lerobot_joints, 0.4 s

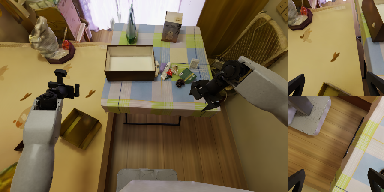R joints -31 -57 47 112 10 -17 83, 446 -195 282, -14 31 -94, 91 42 1, 89. L joints -11 24 11 -104 12 44 8, 563 444 215, 78 8 -62, -1 -99 -15, 89. Torso joints -170. Base. Head 0 62. Camera 159 61 860, 47 -2 -88, 1 -100 2
{"right_j1.pos": -30.8, "right_j2.pos": -57.4, "right_j3.pos": 47.2, "right_j4.pos": 111.7, "right_j5.pos": 9.6, "right_j6.pos": -16.9, "right_j7.pos": 83.3, "right_grip.pos": 99, "left_j1.pos": -10.7, "left_j2.pos": 24.1, "left_j3.pos": 10.6, "left_j4.pos": -103.6, "left_j5.pos": 12.1, "left_j6.pos": 43.7, "left_j7.pos": 7.7, "left_grip.pos": 99, "t1.pos": -170.0, "forward.pos": 0.0, "left.pos": 0.0, "turn_left.pos": 0.0, "pan.pos": 0.0, "tilt.pos": 62.1}

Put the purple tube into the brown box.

{"right_j1.pos": -30.8, "right_j2.pos": -57.4, "right_j3.pos": 47.2, "right_j4.pos": 111.7, "right_j5.pos": 9.6, "right_j6.pos": -16.9, "right_j7.pos": 83.2, "right_grip.pos": 99, "left_j1.pos": -10.7, "left_j2.pos": 24.1, "left_j3.pos": 10.7, "left_j4.pos": -103.6, "left_j5.pos": 12.1, "left_j6.pos": 43.7, "left_j7.pos": 7.7, "left_grip.pos": 98, "t1.pos": -170.0, "forward.pos": 20.6, "left.pos": -0.5, "turn_left.pos": 0.0, "pan.pos": 0.0, "tilt.pos": 62.1}
